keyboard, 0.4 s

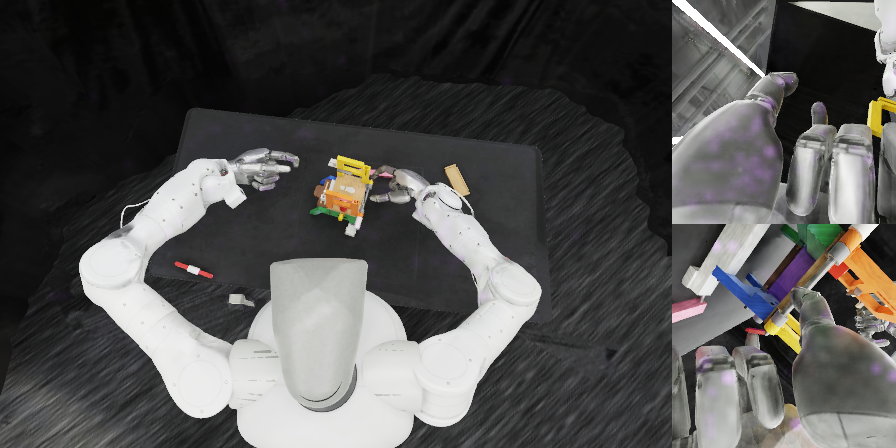R 112 1182 478, -80 59 -1, -7 -11 -99, 58, tips -53 -63 201, -50 -132 202, -24 -78 98, -3 -82 92, 18 -87 80. L -121 955 445, 92 -24 -31, 38 71 59, 30, tips -45 73 197, -45 112 197, -25 75 101, -5 78 96, 15 80 86. Camera 1288, -1 96 30, 100 1 0

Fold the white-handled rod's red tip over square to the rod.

R> d1 f5 s3 z2 L> z2
